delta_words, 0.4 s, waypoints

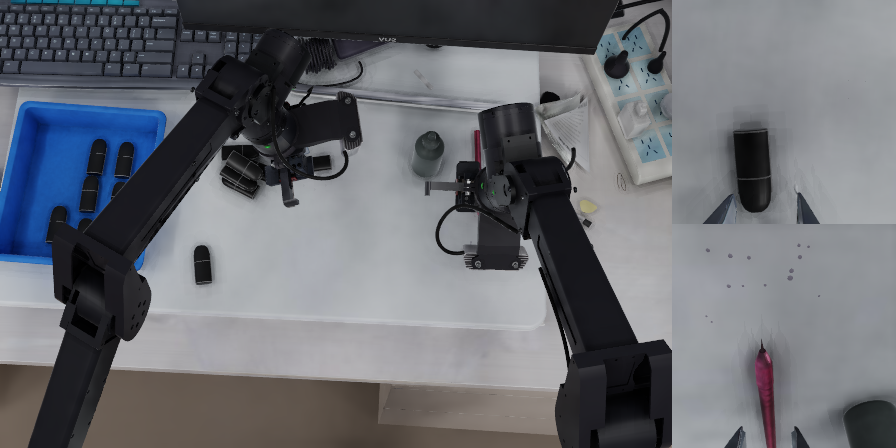R 190 1069 430, -5 93 36, -100 -6 1, 22. L -42 1067 466, 32 95 4, 11 0 -99, 29. Camera 1110, 0 94 34, 100 0 0

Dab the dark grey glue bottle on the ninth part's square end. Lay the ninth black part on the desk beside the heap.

R left 3 up 32 near 10 tipaway 6 cw 22 tipleft 18 open 9 L left 26 up 37 near 49 tipaway 1 cw 17 tipleft 5 close 1
